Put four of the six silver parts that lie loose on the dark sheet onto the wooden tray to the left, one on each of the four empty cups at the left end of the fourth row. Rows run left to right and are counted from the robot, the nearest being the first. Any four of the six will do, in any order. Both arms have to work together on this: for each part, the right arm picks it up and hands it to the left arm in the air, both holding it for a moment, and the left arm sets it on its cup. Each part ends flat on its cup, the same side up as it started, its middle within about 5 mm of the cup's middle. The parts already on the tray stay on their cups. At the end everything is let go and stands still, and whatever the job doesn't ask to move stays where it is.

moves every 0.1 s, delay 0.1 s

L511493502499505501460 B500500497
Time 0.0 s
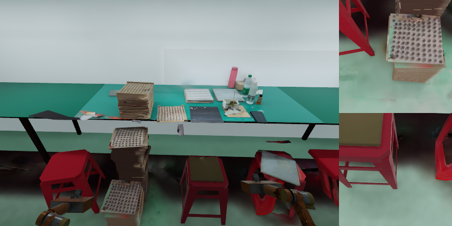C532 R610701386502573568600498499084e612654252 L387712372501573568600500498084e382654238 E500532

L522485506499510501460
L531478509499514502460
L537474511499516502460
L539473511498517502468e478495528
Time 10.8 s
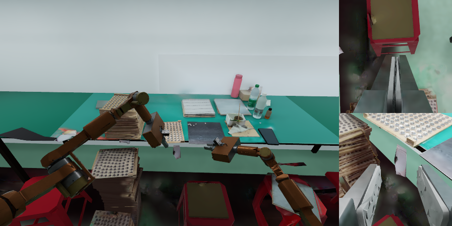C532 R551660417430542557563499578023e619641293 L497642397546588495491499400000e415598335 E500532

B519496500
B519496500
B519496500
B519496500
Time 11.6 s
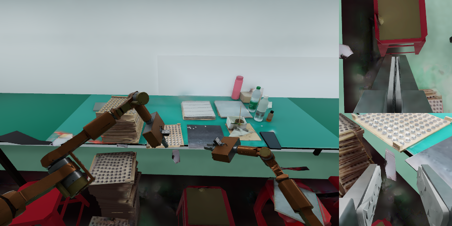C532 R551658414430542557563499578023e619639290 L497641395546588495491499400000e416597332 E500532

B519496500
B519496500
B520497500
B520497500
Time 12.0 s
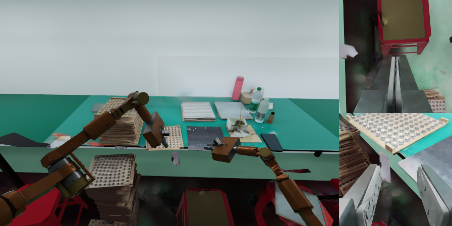C532 R552660417430542557563499578023e620641293 L498642397546588495491499400000e416598334 E500532

B520497500
B519496500
B519496500
B519496500
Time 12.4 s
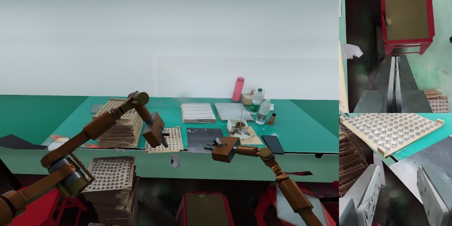C533 R549661412429542557562499578023e618643289 L495644392546588496492499400000e414600328 E500532

B519496500
B519496500
B519496500
B519496500
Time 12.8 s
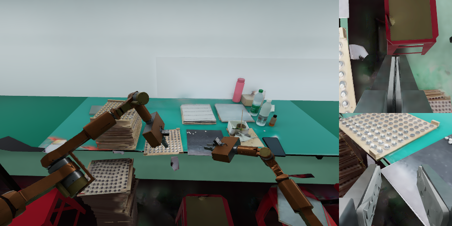C532 R550659419429542557562499578023e619640296 L496641399546588495492499400000e415598336 E500532

B519496500
B519496500
B519496500
B519496500
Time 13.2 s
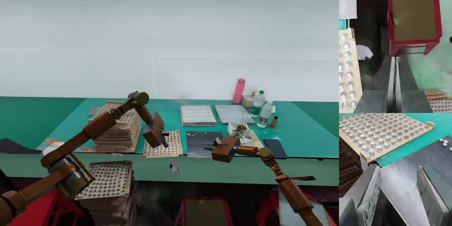C532 R551659420429542557562499578023e619641297 L497642400546588495492499400000e416598336 E500532

B519497500
B519497500
B519497500
B519496500
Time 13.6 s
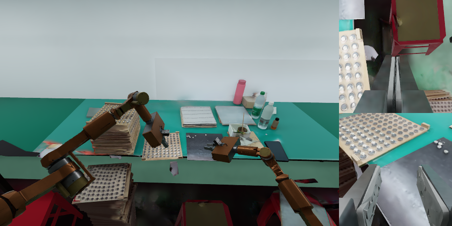C533 R552661416430542557563499578023e619643292 L498644396546588495491499400000e416600333 E500532

B519496500
B519496500
B519496500
B519496500
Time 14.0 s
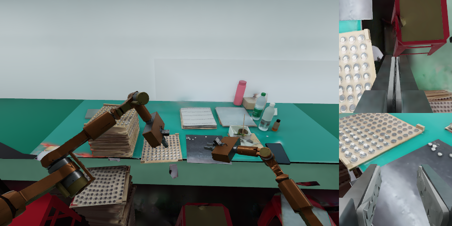C533 R559662413430542557563499578023e628643289 L505645393546588495491499400000e424601330 E500532

B519496500
B519496500
B519496500
B519496500
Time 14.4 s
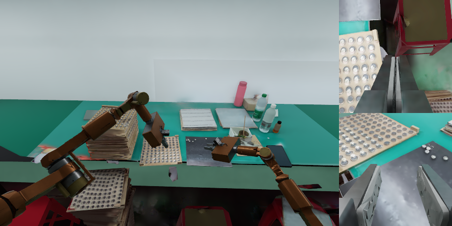C532 R551660416430542557562499578023e620642293 L497643396546588495492499400000e416599333 E500532

B519496500
B519496500
B520496500
B520497500
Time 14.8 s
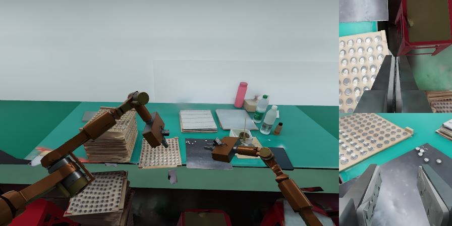C532 R550658417430542557563499578023e618639293 L496640398546588495491499400000e415596335 E500532

B520497500
B519497500
B519496500
B519496500
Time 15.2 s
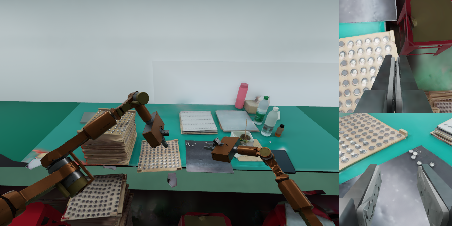C532 R551657413429542557562499578023e620638290 L497639394546588495492499400000e416596330 E500532

B519496500
B519496500
B519496500
B519496500
